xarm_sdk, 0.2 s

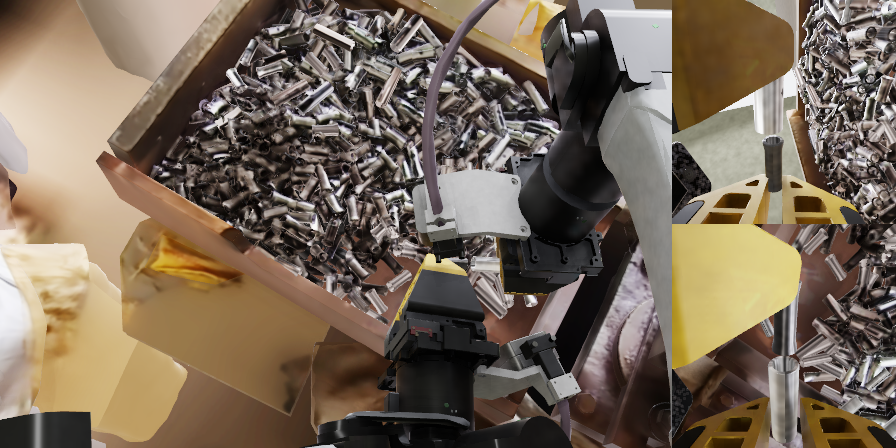R 334 -115 134, -18 12 -98, 94 31 -14, 14. L 307 -55 143, 97 20 -16, -19 15 -97, 5. Camera 108 -28 702, 36 10 -93, 27 -96 0
right.set_servo_cartesian([334.0, -114.9, 134.0, -171.8, -9.6, 106.7])
right.set_gripper_position(125)
left.set_servo_cartesian([307.4, -55.1, 142.7, -99.5, 10.3, -80.1])
left.set_gripper_position(45)

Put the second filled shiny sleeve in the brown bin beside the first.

right.set_servo_cartesian([331.6, -107.6, 131.9, -171.2, -9.4, 106.4])
right.set_gripper_position(0)
left.set_servo_cartesian([307.4, -56.6, 142.7, -99.5, 11.5, -80.5])
left.set_gripper_position(0)
